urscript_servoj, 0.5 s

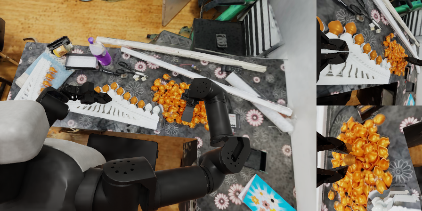R joints -33 -63 40 -82 69 -61 44, 409 -433 71, 17 -3 -99, 17 99 0, 36. L joints 0 18 -27 -114 -31 42 -65, 355 13 65, 15 -63 -76, -97 -23 0, 0. Camera 116 -305 1019, 24 4 -97, 13 -99 -1
servoj([-0.5718, -1.1012, 0.6911, -1.4391, 1.2085, -1.0726, 0.7614]) # right
rq_move(154) # right
servoj([0.0061, 0.3167, -0.4655, -1.9812, -0.5420, 0.7269, -1.1351]) # left
rq_move(255) # left

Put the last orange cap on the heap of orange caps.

servoj([-0.5828, -1.1335, 0.6724, -1.4782, 1.1251, -1.0915, 0.8295]) # right
rq_move(145) # right
servoj([0.0061, 0.3201, -0.4658, -1.9788, -0.5460, 0.7338, -1.1369]) # left
rq_move(254) # left
